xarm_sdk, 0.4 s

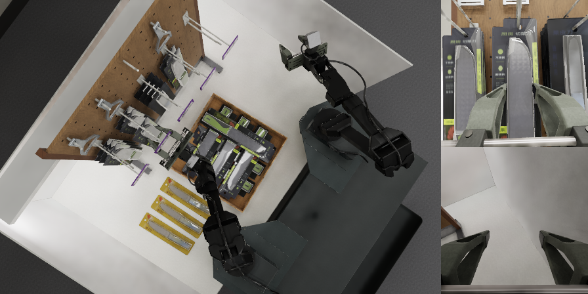R 288 -433 272, 75 -35 -56, -48 -87 -9, 68. L 474 96 357, 89 0 46, 0 -100 0, 38. Camera 251 54 1436, 3 -4 -100, -82 -57 0
right.set_servo_cartesian([287.7, -433.4, 272.3, -170.8, -55.4, -36.2])
right.set_gripper_position(848)
left.set_servo_cartesian([473.7, 96.4, 356.7, -0.2, -62.4, -179.8])
left.set_gripper_position(468)

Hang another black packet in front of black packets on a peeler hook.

right.set_servo_cartesian([287.7, -433.3, 272.2, -170.6, -55.4, -36.4])
right.set_gripper_position(850)
left.set_servo_cartesian([493.4, 96.7, 357.4, 0.8, -61.3, -180.7])
left.set_gripper_position(0)
